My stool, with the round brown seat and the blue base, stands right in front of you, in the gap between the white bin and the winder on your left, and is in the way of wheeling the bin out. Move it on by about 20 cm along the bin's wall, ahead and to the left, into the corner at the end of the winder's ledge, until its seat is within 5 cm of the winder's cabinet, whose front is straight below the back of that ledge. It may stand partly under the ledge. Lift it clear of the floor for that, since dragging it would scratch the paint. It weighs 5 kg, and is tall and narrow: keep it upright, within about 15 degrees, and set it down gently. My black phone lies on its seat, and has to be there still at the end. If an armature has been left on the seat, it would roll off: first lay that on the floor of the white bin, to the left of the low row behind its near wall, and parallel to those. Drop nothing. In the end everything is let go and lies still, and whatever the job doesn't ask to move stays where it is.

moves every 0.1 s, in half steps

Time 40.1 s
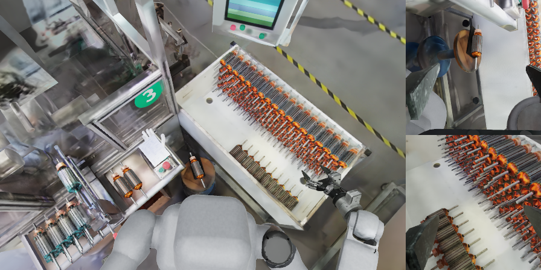C570 R624753301477559577595499530089e608714158 L425782223533547582547417528089e419660167

L530544531509494489500
L539550540513492487500
L523532526509494491500
L523534524507496491500
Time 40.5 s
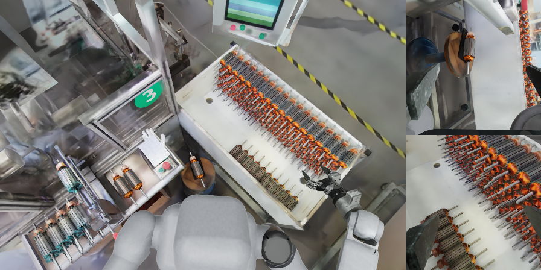C570 R624753301477559577595499530089e608714158 L431789229532538586540412524089e417672162

L528546531509496491500
L535552542511496489500
L521534526505498491500
L521534526505498493500
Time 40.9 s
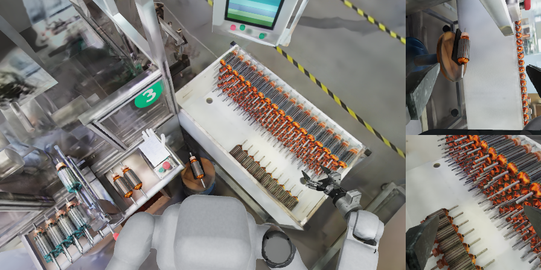C570 R624753301477559577595499530089e608714158 L436797236533531589534408520089e416685159

L526546533507498491500
L533552543509496489500
L519536526503498494500
L519536526503498494500
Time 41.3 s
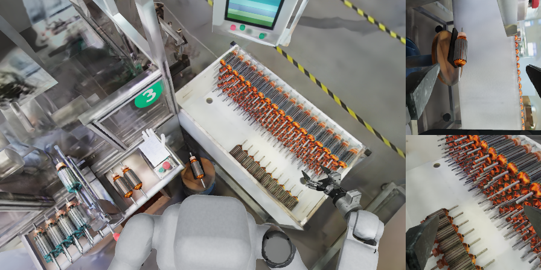C570 R624753301477559577595499530089e608714158 L440805242533526591529406516089e417697157

L522546536505500493500
L529554545507500491500
L517536528504498496500
L519536528502498496500e522554500
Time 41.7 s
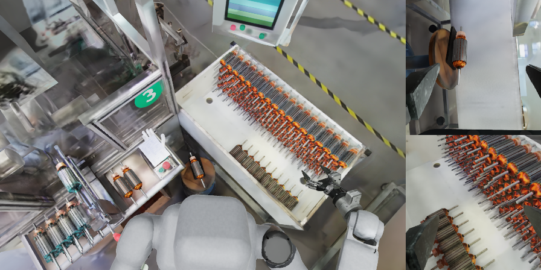C570 R624753301477559577595499530089e608714158 L445814249534521592524404513089e418712158

L522546536503500494500e527568503
L525552547505500491500
L513536529
L515536528502500496500
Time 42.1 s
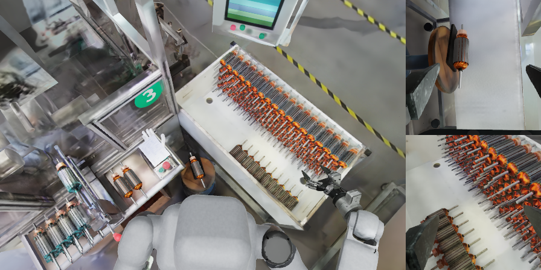C570 R624753301477559577595499530089e608714158 L449822256535517592521403510089e422724159

L520548536504500496500
L525554547505500493500e531580521
L516536530e527550511
L512534531502498496500
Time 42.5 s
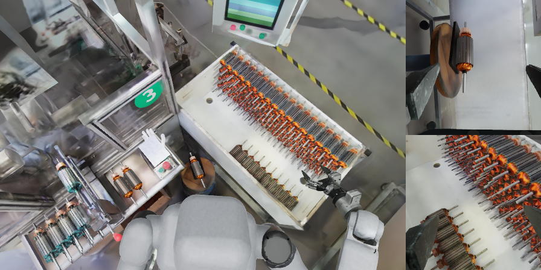C570 R624753301477559577595499530089e608714158 L453830263536513592517402507089e426736163

L514544539502500496500
L524552550503500494500
L514534533
L514534533502500496500
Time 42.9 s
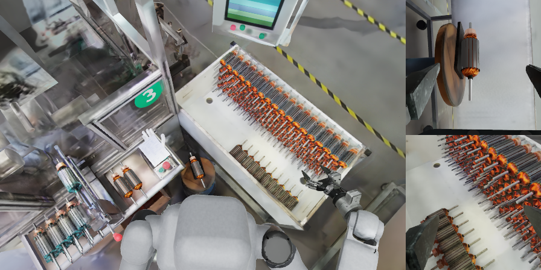C570 R624753301477559577595499530089e608714158 L456838271536510593514401506089e428747168

L517544540502500496500
L520550552503500494500e535566540
L514534533e529542525
L506534534500498496500
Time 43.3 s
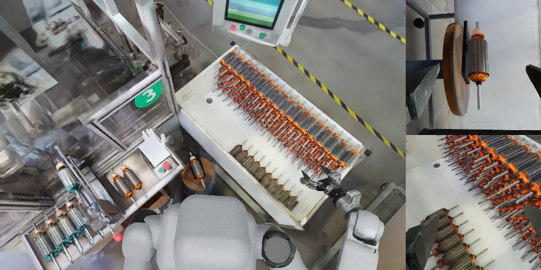C570 R624753301477559577595499530089e608714158 L459846279537508593511401504089e432758175

L509542543501498494500
L516546553503498492500
L512534535501498494500
L507528525499498494500
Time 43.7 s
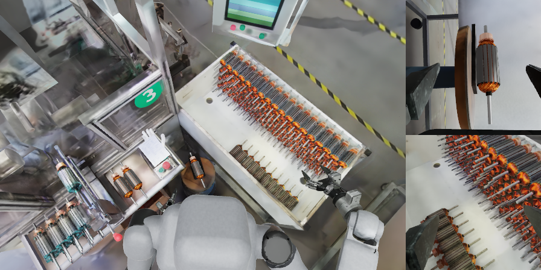C570 R624753301477559577595499530089e608714158 L462853287536505593507400503089e435766183

L507526525499498492500
L507524527501496492500e528532533
L506520521501496494500e529526529
L502518516
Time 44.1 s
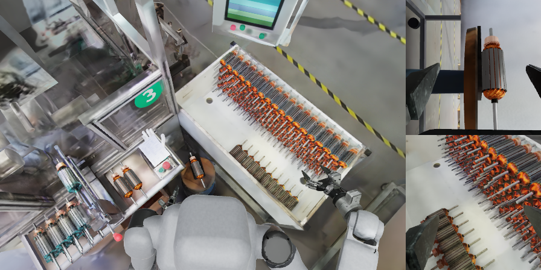C570 R624753301477559577595499530089e608714158 L463857291535503594502400502089e439771189

L500514514500498496500
L501510512
L503508510
L503508508502498498500
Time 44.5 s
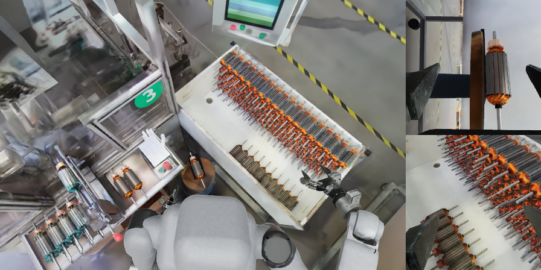C570 R624753301477559577595499530089e608714158 L463859294534502594501400502089e440773192

L503508508
L503510508500498496500
L503506506
L504502504
